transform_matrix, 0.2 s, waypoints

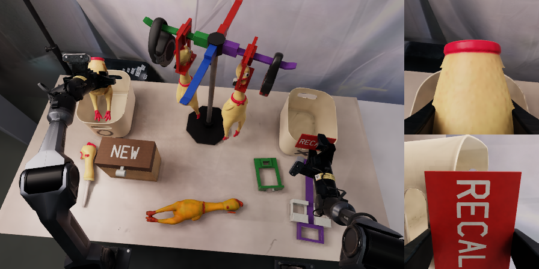R 416 -368 166, 97 -9 -24, 24 -1 97, 69. L 584 413 229, 80 6 -59, 8 -100 1, 53. Camera 53 10 902, 44 2 -90, 9 -100 2
right matrix: 0.087 0.242 0.966 0.416 0.996 -0.007 -0.088 -0.368 -0.015 0.970 -0.241 0.166; gripper: 0.069
left matrix: 0.588 0.081 0.805 0.584 0.057 -0.997 0.059 0.413 0.807 0.011 -0.591 0.229; gripper: 0.053

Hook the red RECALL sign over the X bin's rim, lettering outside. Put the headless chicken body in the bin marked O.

right matrix: 0.087 0.207 0.974 0.422 0.996 -0.007 -0.088 -0.370 -0.012 0.978 -0.207 0.171; gripper: 0.028
left matrix: 0.568 0.088 0.818 0.595 0.053 -0.996 0.070 0.417 0.821 0.004 -0.571 0.198; gripper: 0.013
